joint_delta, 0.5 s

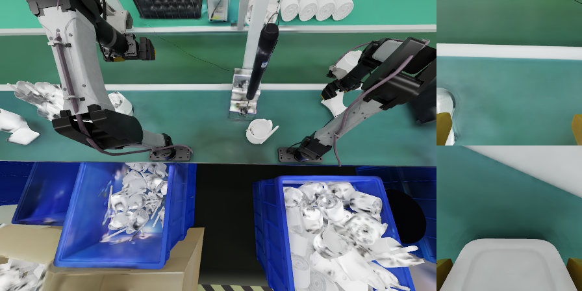R joints -32 113 81 -59 0 -54, 308 -501 48, -1 1 -100, 38 -92 -1, 88. L joints 13 78 97 -84 6 10, 276 357 307, 45 1 -89, 2 -100 1, 94. Camera -154 53 692, 28 3 -96, 2 -100 -3

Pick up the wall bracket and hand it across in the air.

R518476576407503490483
